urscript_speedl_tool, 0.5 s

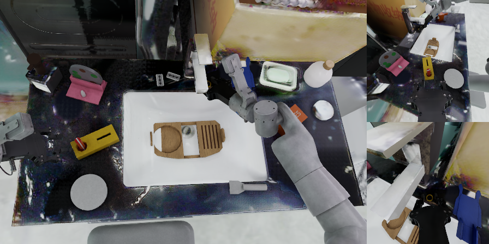R 191 839 449, -44 58 68, 84 -1 55, 35. L -219 751 207, 72 62 32, 40 1 -92, 31. Camera 1012, 12 93 35, 99 -13 0

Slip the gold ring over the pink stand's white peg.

speedl(in_tool([-0.003, 0.002, 0.003, 0.00, 0.01, 0.00]), a=5) # right
rq_move(255) # right
speedl(in_tool([0.000, 0.000, 0.000, 0.00, 0.00, 0.00]), a=5) # left
rq_move(140) # left
